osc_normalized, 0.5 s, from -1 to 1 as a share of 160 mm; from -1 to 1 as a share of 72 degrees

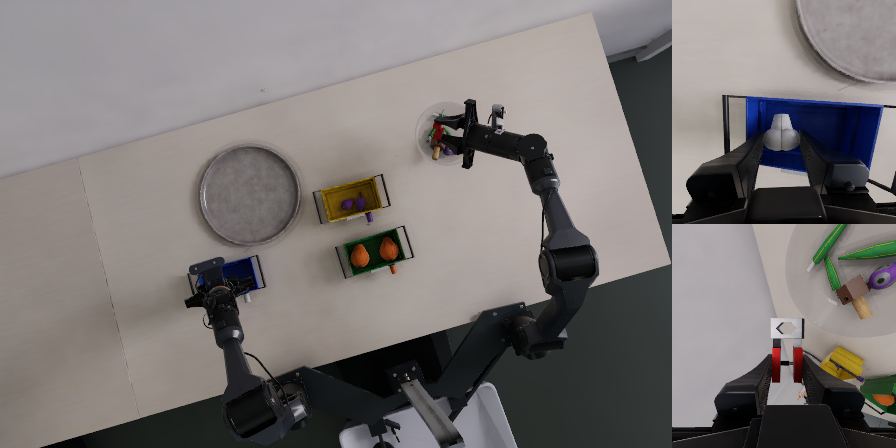R 532 -221 170, 54 65 -54, -78 13 -62, 37. L 323 403 58, 19 18 -96, 5 -98 -18, 45. Camera 339 94 1481, 4 -1 -100, -28 -96 0

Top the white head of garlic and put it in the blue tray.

[-0.163, 0.068, 0.121, -0.314, -0.233, 0.222, 0.31, -0.002, -0.003, -0.065, 0.000, 0.000, 0.000, 0.25]
